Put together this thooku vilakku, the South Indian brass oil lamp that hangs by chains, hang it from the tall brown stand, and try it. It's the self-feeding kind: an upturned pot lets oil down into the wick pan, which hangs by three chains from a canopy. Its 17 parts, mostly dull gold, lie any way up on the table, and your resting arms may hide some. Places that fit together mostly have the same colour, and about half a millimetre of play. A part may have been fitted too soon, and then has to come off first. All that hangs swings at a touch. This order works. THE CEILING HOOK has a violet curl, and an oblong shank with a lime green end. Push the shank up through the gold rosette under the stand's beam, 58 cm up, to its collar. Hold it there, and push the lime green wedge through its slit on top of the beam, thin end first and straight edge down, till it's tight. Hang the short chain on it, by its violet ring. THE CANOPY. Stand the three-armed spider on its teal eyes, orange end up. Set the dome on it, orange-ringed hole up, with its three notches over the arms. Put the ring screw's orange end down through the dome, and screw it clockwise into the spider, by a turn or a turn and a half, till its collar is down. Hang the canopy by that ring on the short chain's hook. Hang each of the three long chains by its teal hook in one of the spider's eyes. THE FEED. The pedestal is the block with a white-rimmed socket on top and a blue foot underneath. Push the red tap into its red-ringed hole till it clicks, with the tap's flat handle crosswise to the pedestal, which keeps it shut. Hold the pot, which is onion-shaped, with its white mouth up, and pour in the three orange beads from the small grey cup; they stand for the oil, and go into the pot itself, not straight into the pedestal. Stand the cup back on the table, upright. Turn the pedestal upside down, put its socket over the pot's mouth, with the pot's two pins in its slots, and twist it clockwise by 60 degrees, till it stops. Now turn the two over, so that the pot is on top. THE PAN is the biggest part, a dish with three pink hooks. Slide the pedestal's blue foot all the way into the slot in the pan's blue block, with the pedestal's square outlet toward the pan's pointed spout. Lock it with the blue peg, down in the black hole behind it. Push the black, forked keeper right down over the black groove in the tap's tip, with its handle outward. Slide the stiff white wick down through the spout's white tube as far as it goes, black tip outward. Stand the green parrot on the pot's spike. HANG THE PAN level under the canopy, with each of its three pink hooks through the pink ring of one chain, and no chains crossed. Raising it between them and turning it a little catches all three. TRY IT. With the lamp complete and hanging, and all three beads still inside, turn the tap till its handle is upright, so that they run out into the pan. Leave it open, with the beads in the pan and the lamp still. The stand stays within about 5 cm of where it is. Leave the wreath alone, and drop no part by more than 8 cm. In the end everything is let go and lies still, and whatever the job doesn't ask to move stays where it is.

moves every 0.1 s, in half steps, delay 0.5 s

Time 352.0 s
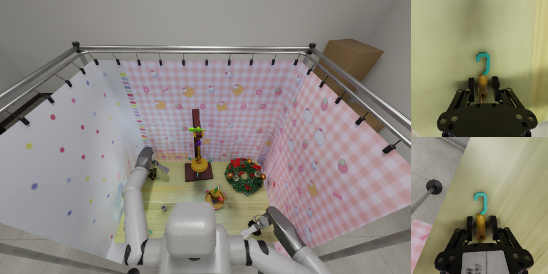C547 R582796320484599501450491586026e622708250 L407796412495600493481493402026e417704342

R500500500500500500494 L502500498500500500495
R500466510 L500464492
R499430518 L497430488
R501448520 L494442496
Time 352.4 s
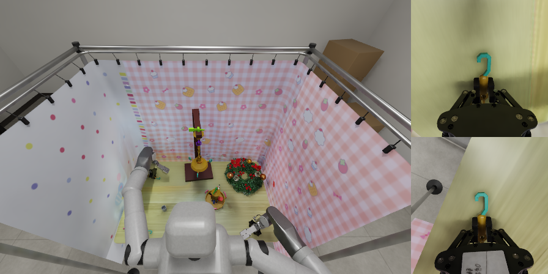C547 R582796320484599501450491586011e622708250 L407796412495600493481493402011e417704342

R501482512 L498478500
hold
hold
hold
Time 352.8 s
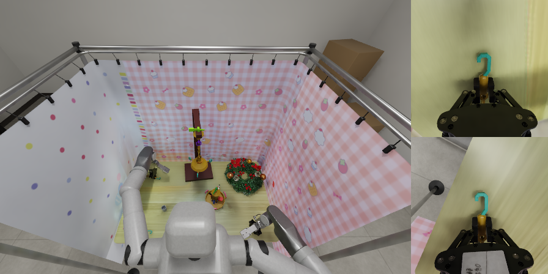C547 R582792321484599499450493586011e622708250 L408793411495600493481492402011e415702341

hold
hold
hold
hold
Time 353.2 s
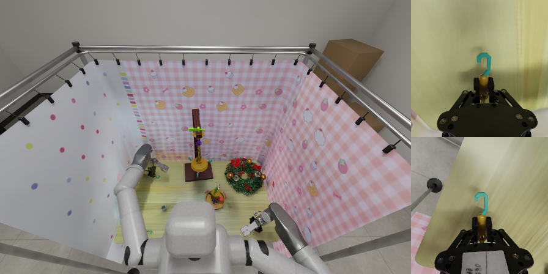C547 R582788323484599500450492586011e622708250 L408788411496600493481493402011e412696340

R494498506502506504490e496506494
R477492523509518518490e487522479
R456482550518536535490e474546465
R443466578526550551490e458572456
R431444605533558566490e444596459
R432418625537562576490e429614471
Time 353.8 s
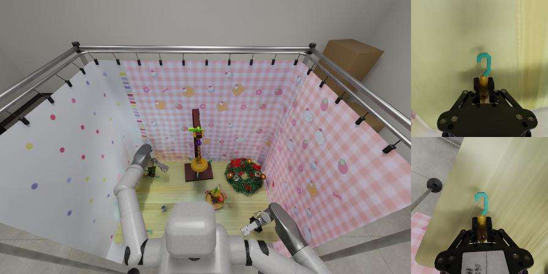C547 R582788323484599501451491587011e621709249 L408788411495600493481493402011e412696340

R436394633538558582490e420624490
R448380632536554584490e413624512
R459376618532544582490e415612528
R470384599529532571490e422594539
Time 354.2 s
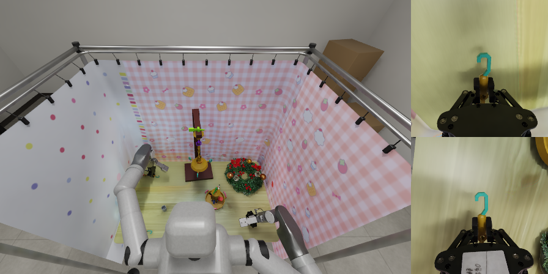C547 R571782335459588523483468593011e615720243 L408788411495600493481493402011e412696340

R481406571522522555490e436570539
R490442542512512535490e459542526
R495476516505504514490e483516511
R498496504
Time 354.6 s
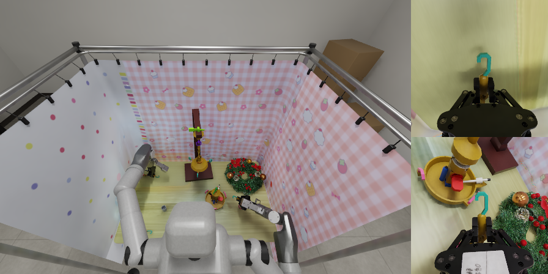C547 R559760361436545563544454577011e600742241 L408788411495600493481493402011e412696340

hold
hold
hold
hold
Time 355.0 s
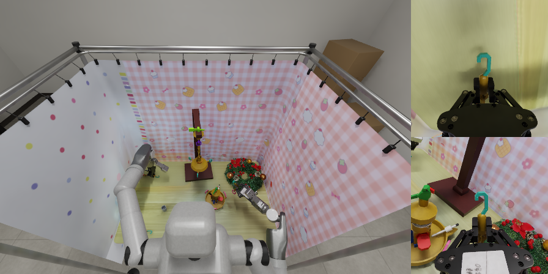C547 R556743373436514576568463564011e589755247 L408788411495600493481493402011e412696340

hold
hold
hold
hold
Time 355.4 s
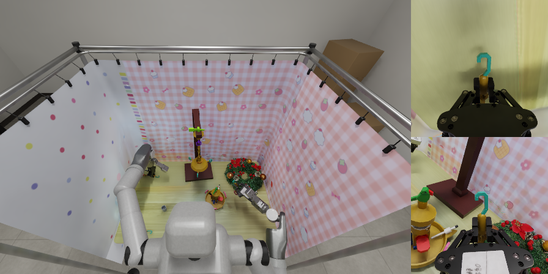C547 R556743374436513576568464564011e588755247 L408788411495600493481493402011e412696340

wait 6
R483496523498498504490 L514488495502500490490
R464492546498494506490 L529478487503498480490
R453488558500490506490 L533470485503498476490
R468490539500492504490 L522480491503500484490
R468490537500492504490 L524478491503500484490
R460490546498490506490 L535474488505498478490
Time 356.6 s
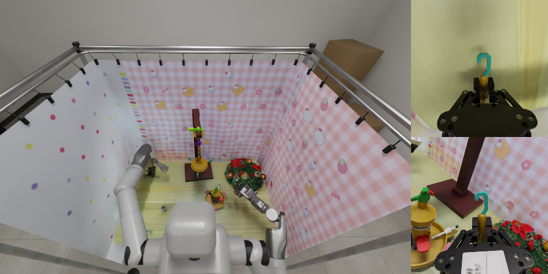C547 R555743375436513576569465564011e589756249 L408787410496600493481493402011e411696339

R452488554498488508490 L535468486505498476490
R468490537500492504490 L522480491503498484490
R466492535498492506490 L524480491503498484490e487482487
R454492542496490510490 L533474485503500480490e481480481
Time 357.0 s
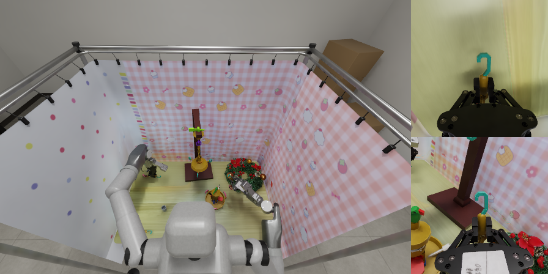C547 R548742384432511573567469567011e591759260 L413783407509599495482496402011e405692335

R444490550497486514490 L527470483503500480490
R463490532500490510490 L520480491503498484490
R461494530498490510490 L524480491505498484490
R448494534495488514490 L533474487505498478490
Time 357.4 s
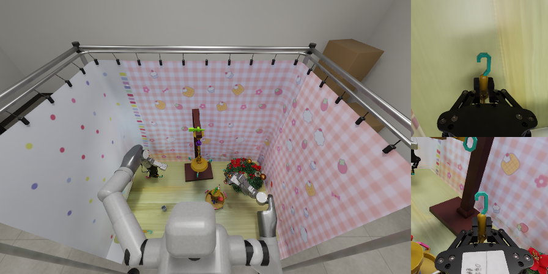C547 R540740392427508568564474572011e591761272 L419778405523597497483501401011e399690331

R436494539493484516490 L535468486503498476490
R459492526498490510490 L522478491503500484490e491490488
R457494522497488512490 L524478491503500484490
R443496525495484516490 L529476485503498482490
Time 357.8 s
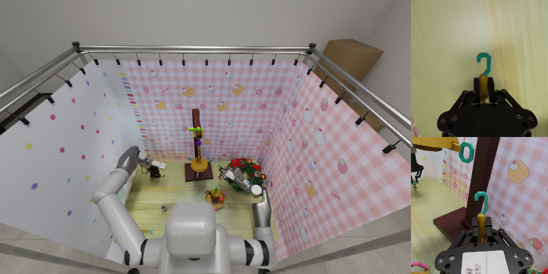C547 R531739400422504562560480577011e588762284 L424774402535594499484505401011e395688327

R431498529495482516490 L535472484505498478490
R455496518498488510490 L522480491503500484490
R453494514498488510490 L524476491503498482490
R439492515497484512490 L533472485503498478490
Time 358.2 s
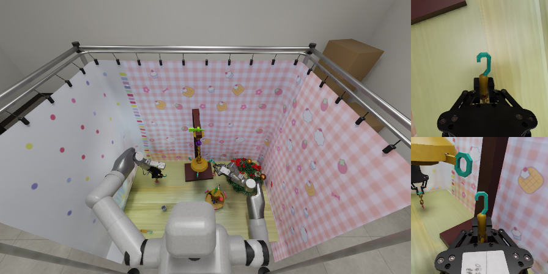C547 R521738406417499555555488583011e583762294 L430769399548588501486509401011e391687323

R427492515497480514490 L535470482505498476490
R432482509498484510490 L541464480505498472490
R432476503498490508490 L547458476505498466490
R456480498500494504490 L533474483503498478490
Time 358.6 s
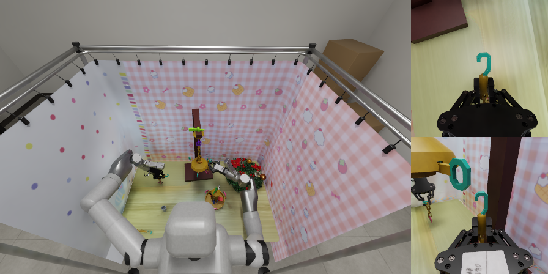C547 R510738411412492546547495588011e577762303 L436764396559581503489512401011e388687319

R466482497 L533474481503498478490
R466478497 L547460478503498468490
R462476492 L547458474503498466490
R472482493 L539466478503498472490
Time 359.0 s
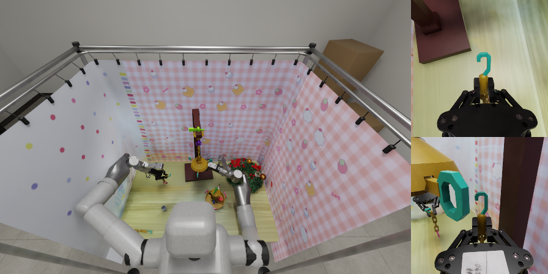C547 R497736413408486537537500593011e570760311 L444757393573569506493517402011e384688314

R482486495 L533472483503498478490
R490492498e512496503 L518486491503498488490
R496496498e516496503 L516488493503498488490
R504504500 L516484493503498486490
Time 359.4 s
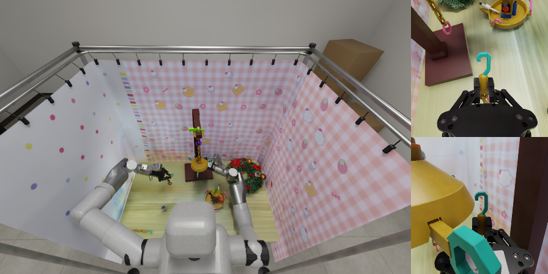C547 R489732412408485535536501593011e566760313 L452750388584553509498520402011e381691309

R506502500 L516486491501500488490
R506502502 L514488493500500492490
R506502502 L512490495500498492490
L510490496502498492490
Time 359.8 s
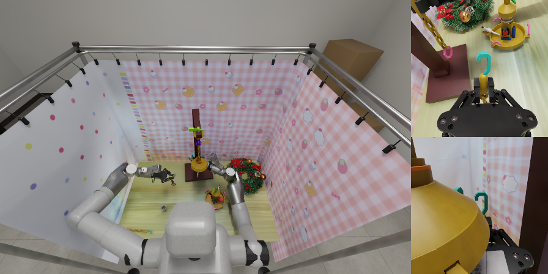C547 R485730411408484535535501594011e565760313 L457745385591541511502522402011e379692305

L508492496502500494490
L510490496500500492490
Re514496501 L510492496500498492490
Re514496501 L504498498
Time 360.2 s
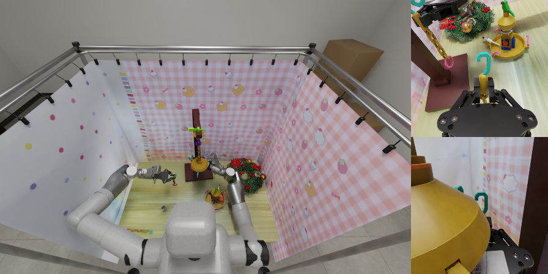C547 R485730411407485535535501594011e566759314 L460743384593534512504522403011e378693304

hold
hold
hold
hold
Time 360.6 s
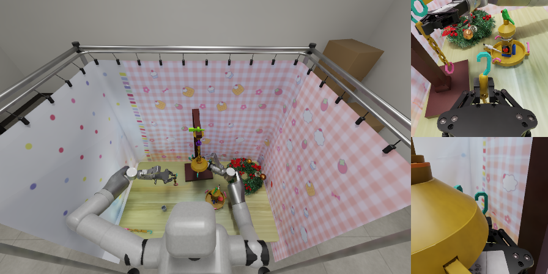C547 R485730411408485535535501594011e567759314 L462741383595530512506523403011e378694303

hold
hold
hold
hold
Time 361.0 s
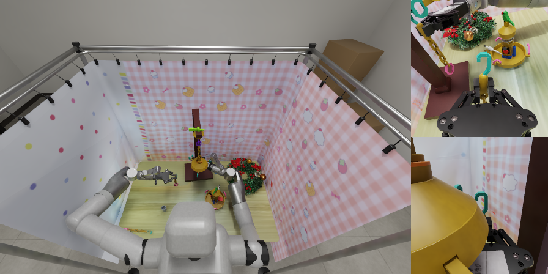C547 R486730411407485535535500594011e568759314 L462741382595529513506523403011e378694303

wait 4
R495498488500498502490
R489496475502494506490
R485498473502496504490
R483502475
R481500475
R483500479
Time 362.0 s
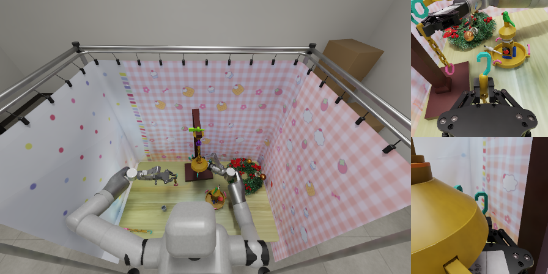C547 R485730411407485535535500594011e568759314 L462741383595528513506523403011e378694303

R489498485
R491502488
R490508490
R492506492
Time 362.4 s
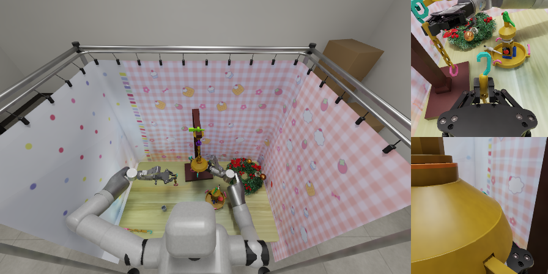C547 R484729407407483533534500594011e568760311 L462741383595528513506523403011e378694303

R496506498e506498500
R498508500e508498502
R502512502
R500504502
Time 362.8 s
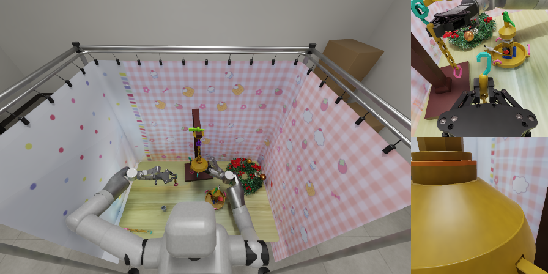C547 R482730405407483533534500594011e568761310 L462741383595528513506523403011e378694303

hold
hold
hold
hold
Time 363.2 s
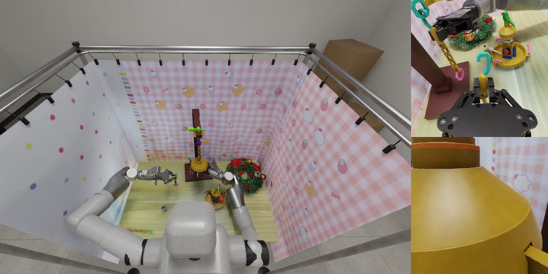C547 R482731404407483533533500594011e569761309 L462741383595528513506523403011e378694303

R500500500500500500520
R500500500500500500520
R500500500500500500516
hold
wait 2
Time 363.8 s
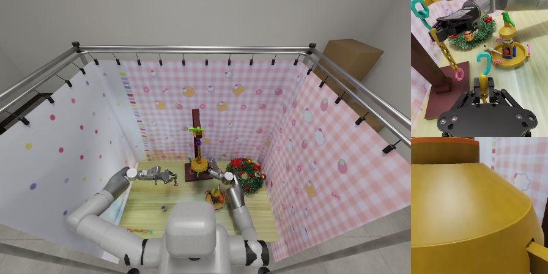C547 R482732404407483533533500594012e569761309 L462741383595528513506523403011e378694303

hold
hold
hold
hold
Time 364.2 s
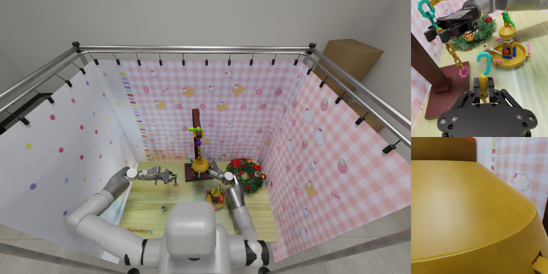C547 R482732404407483533533500594029e569761309 L462741383595528513506523403011e378694303

hold
hold
hold
hold
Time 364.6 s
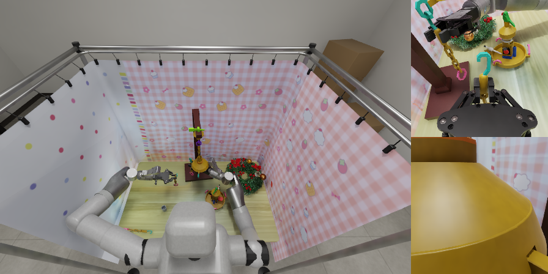C547 R482732404407483533533500594029e569761309 L462741383595528513506523403011e378694303

hold
hold
hold
hold
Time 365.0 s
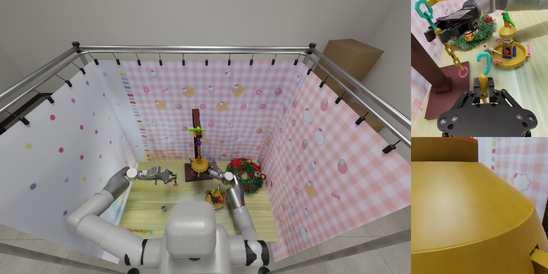C547 R482732404407483533533500594029e569761309 L462741383595528513506523403011e378694303

hold
hold
hold
hold
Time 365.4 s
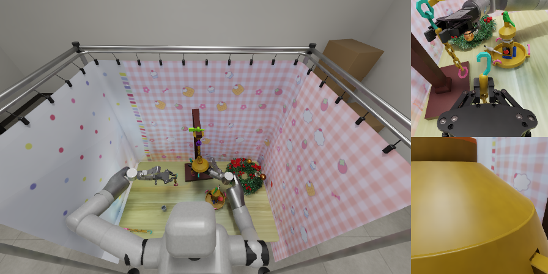C547 R482732404407483533533500594029e569761309 L462741383595528513506523403011e378694303

hold
hold
hold
hold
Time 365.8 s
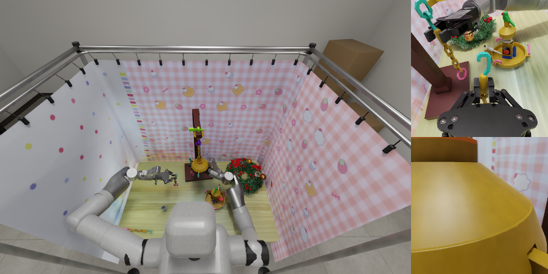C547 R482732404407483533533500594029e569761309 L462741383595528513506523403011e378694303

hold
hold
hold
hold
